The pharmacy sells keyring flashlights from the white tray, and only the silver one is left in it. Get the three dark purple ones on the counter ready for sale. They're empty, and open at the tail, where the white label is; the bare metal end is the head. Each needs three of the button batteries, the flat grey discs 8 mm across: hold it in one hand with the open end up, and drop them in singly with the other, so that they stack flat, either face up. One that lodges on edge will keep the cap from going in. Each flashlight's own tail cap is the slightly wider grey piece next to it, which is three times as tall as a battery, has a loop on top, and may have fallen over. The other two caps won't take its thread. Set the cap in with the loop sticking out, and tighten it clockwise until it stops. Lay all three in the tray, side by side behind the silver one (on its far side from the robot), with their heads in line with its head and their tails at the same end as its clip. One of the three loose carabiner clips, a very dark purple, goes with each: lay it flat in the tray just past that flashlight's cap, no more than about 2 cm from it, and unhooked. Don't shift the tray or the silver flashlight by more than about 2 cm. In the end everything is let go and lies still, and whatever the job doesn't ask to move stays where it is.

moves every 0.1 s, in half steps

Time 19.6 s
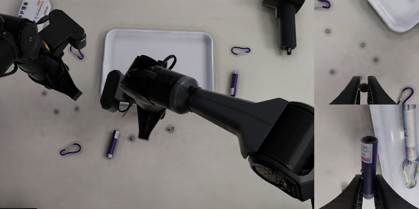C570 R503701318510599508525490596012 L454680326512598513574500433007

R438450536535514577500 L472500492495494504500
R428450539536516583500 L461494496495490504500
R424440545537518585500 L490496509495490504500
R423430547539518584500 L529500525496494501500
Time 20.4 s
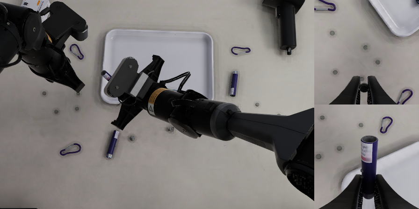C570 R479691330436559548553490584012 L455678329510599512576500435007

R431492547528514569500 L500510500
R434520544527514565500 L502510499
R444534534522510556500 L500508500
R449530531521508548500 L500506500
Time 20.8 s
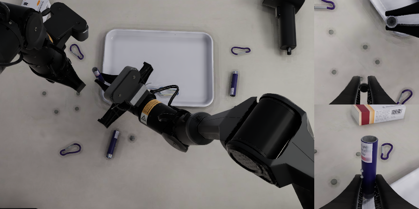C570 R471699335425534557560497580012 L455679329510599510577499436007

R464502524515506533500 L525504513
R476480518510504520500 L553504527
R486468515507504510500 L567504533
R489472512504504507500 L565504532
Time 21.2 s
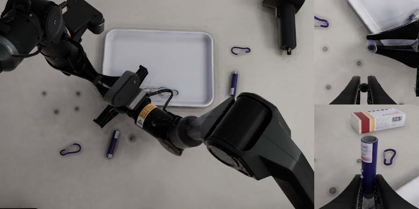C570 R468702337423522560561501579012 L463680333511599511577499436007

R491474511504502505500 L540502519
R491476511504502505500 L517502507
R492480509
R495484506
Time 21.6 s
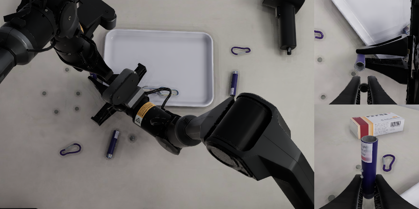C570 R467700338423520561562501578012 L467680335511599510577499436007

R497490503
R498492501
R498494501
R500496500
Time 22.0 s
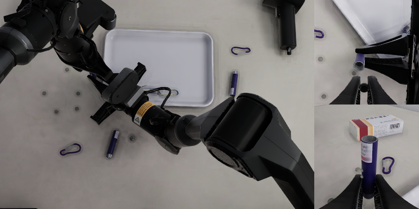C570 R467699338423520561562501578012 L467680335510599510577499436007

hold
hold
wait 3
L499514504
L499530511
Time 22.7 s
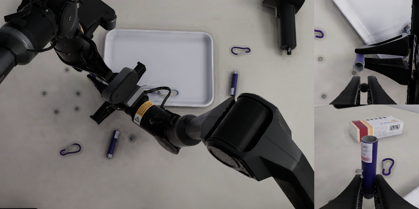C570 R467699338423519561562501578012 L467681335510599510577499436007

L500528508
L500520506
L497508505
L497504505
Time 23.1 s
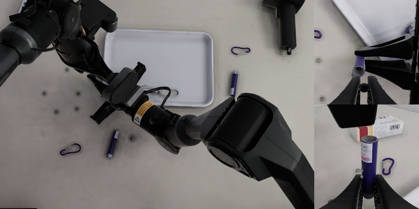C570 R467699338423520561562501578012 L467683335509599509577499436007

L499504504
L499504504
L499504503
L498504501
hold
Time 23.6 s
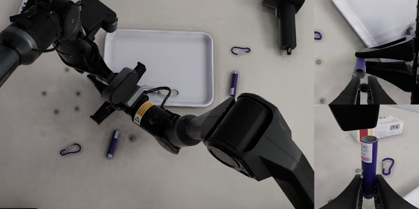C570 R467699338423520561562501578012 L467684336509599510577499436007

hold
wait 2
L503506510
L504512520
L504514520
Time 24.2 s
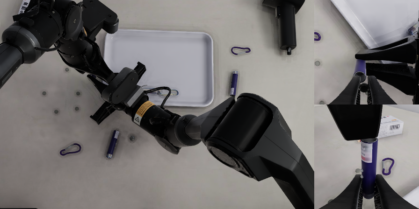C570 R467699338423520561562501578012 L467686336509599508576499436007

L503510518
L504502511
L503496510
L502494508
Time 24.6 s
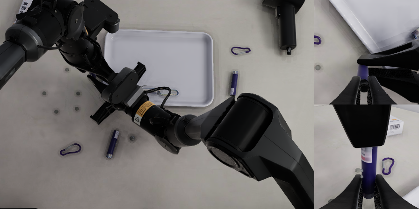C570 R467699338423520561562501578012 L467687337509599509576499436007

L502494508
L502494508
L502494508
L502496506
L501496504
hold
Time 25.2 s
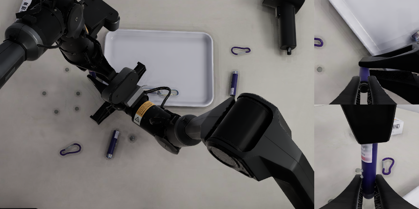C570 R467699338423520561562501578012 L468687338509599510577499436007

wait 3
L499502496
L498502492
L498502494
L498502494
L498500494
L498500494
L498500494
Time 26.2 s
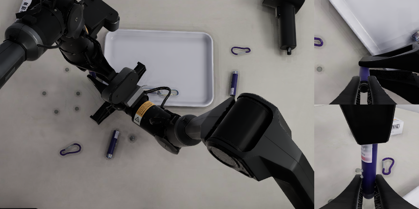C570 R467699338423520561562501578012 L467687338509599509577499436007

hold
hold
hold
hold
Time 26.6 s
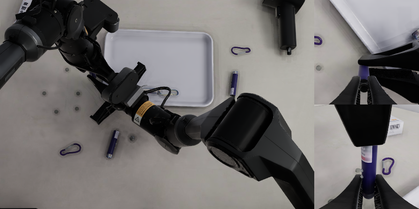C570 R467699338423520561562501578012 L467687337509599509577499436007

hold
hold
hold
hold
L500500500500500500514
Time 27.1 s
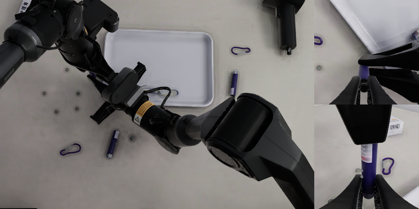C570 R467699338423520561562501578012 L467687337509599509577499436007

L500500500500500500508
hold
hold
hold
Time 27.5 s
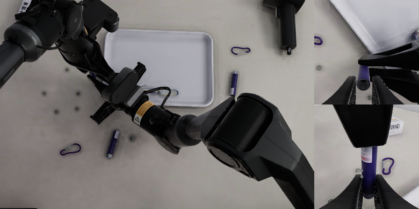C570 R467699338423520561562501578012 L467687337509599509577499436015

hold
hold
L489490491
L478478482
L447502458500506500500
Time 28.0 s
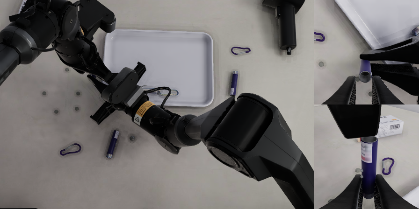C570 R467699338423520561562501578012 L465685336510599510576499436015

L423530434499514503500
L414574426499526503500
L418600432500536500500
L435602445502538499506
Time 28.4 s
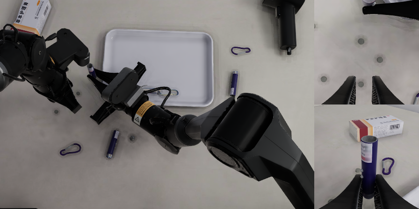C570 R467699338423520561562501578012 L451696323510599507567498426016

L446596456504538499506
L470576478504524499500
L487566492502512499500
L497548499
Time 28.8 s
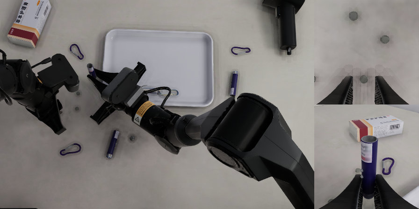C570 R467699338423520561562501578012 L446708320512599509557500418020

L499538498
L501526496
L500518494
L500512492
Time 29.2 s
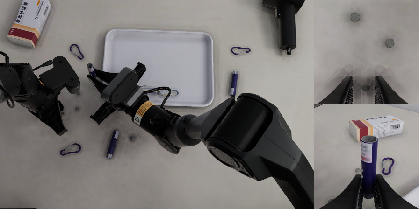C570 R467699338423520561562501578012 L446710320513599510557501418020

L500512492
L500512492
L500510492
L500508494
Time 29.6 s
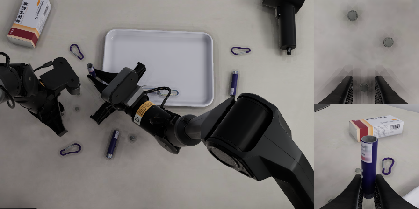C570 R467699338423520561562501578012 L446711320512599509557500418020

L501506496
L499504498
hold
hold
L499500498497500499495
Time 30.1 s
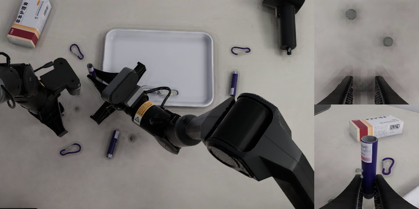C570 R467699338423520561562501578012 L446711320512599508557499418020

L499500498497500499495
L502500499498500501491
L500500500500502500492
L500500500500500500494
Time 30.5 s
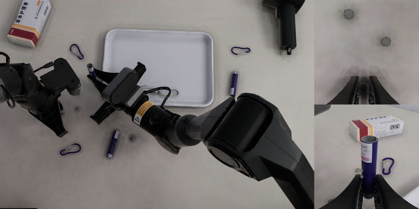C570 R467699338423520561562501578012 L446711319513599507557499418009

L498500501500500500495
L499500503500500500495
L499500503501502502495
L499500503501502502495
L499500503500500500495
L499500503500500500506
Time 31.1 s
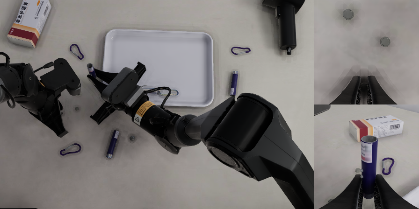C570 R467699338423520561562501578012 L446711319513599507557498418007

hold
L504478505
L509458508
L523424520500488500500
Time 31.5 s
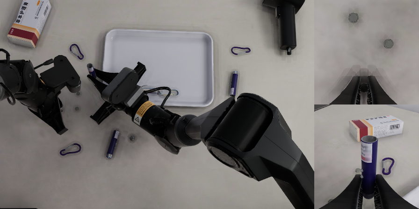C570 R467699338423520561562501578012 L446710320513599507557499418007

L538396528502476499500
L552378540502464499500
L560372544502458499500
L564392545500464500500
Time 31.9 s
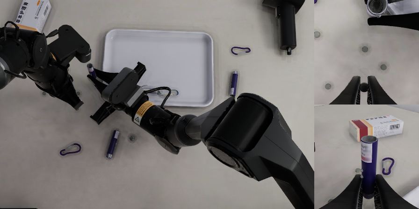C570 R467699338423520561562501578012 L455692328510599510570500429007

L566414544500472500500
L561450542500484500500
L556478537498490501500
L534492521
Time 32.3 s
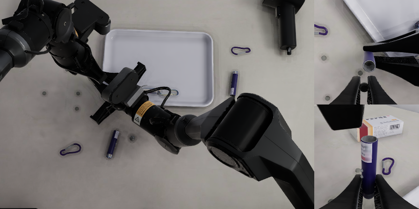C570 R467699338423520561562501578012 L464685335509599511577500436007

L517492507
L506490498
L503490497
L503490497
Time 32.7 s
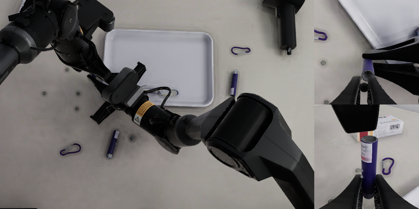C570 R467699338423520561562501578012 L465685337509599510577500437007

L503490497
L503490497
L502492499
L502492499
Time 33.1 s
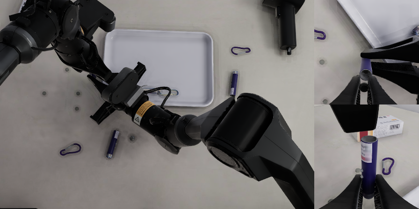C570 R467699338423520561562501578012 L466685337509599510577500437007

L502494499
L500494500
L500494500
hold
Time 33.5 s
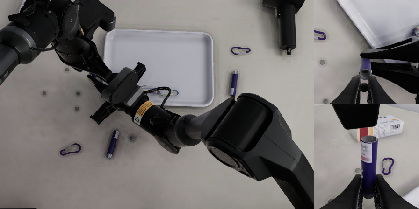C570 R467699338423520561562501578012 L466684337509599510577500437007

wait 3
L506508505
L511516509
L511518509
L508522506
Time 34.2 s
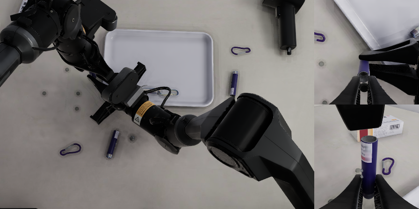C570 R467699338423520561562501578012 L467685337509599510577500437007

L504518505
L504514505
L504512507
L504512507
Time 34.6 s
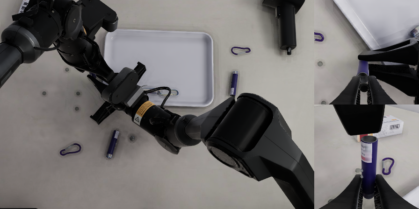C570 R467699338423520561562501578012 L467685337509599510577500437007

L502512506
L502510506
L501506504
hold
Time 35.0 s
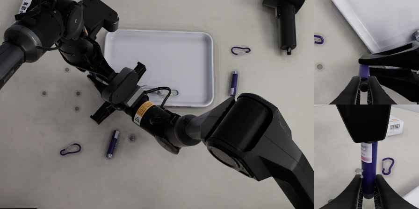C570 R467699338423520561562501578012 L467686337509599510577500437007

hold
hold
hold
L500500500500500500514
L500500500500500500508
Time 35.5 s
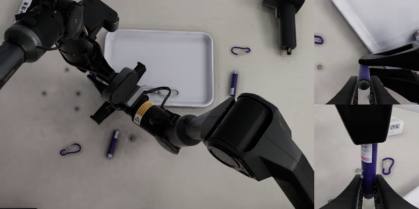C570 R467699338423520561562501578012 L467687337509599510577500437014

hold
hold
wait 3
L484490497
L470478493
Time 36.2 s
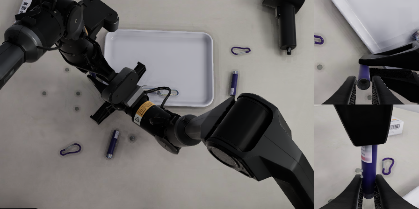C570 R467699338423520561562501578012 L467686338509599510577500437015

L429500482500504500500
L392524471500508500500
L379564467500516500500
L386588471501520497500
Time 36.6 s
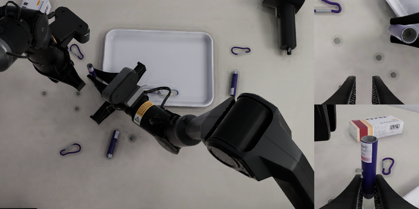C570 R467699338423520561562501578012 L453691334508599509575500434015

L405592477503522497506
L417590482503520497506
L450578488501512497500
L475564495499506498500
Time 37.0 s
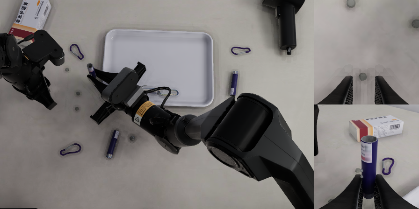C570 R467699338423520561562501578012 L438706331510599509567500426020

L495544497
L499532498
L500518494
L500510494
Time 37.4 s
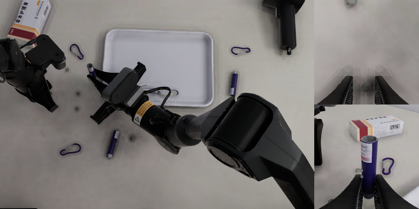C570 R467699338423520561562501578012 L438711332511599509567500426020

L500506492
L500506492
L500504492
L500504492
L500504492
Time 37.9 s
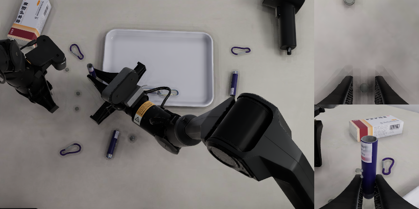C570 R467699338423520561562501578012 L438711331511599509567499426020

L500502494
hold
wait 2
L499502498500500500495
L499502498500500500495
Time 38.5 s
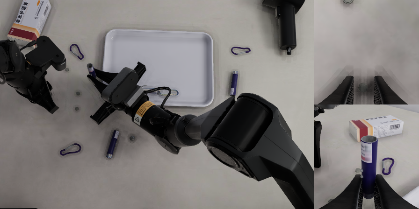C570 R467699338423520561562501578012 L438711331511599509567499426018

L499500498500500500491
L499500498500500500492
L499500498500500500494
L498500501500502500495
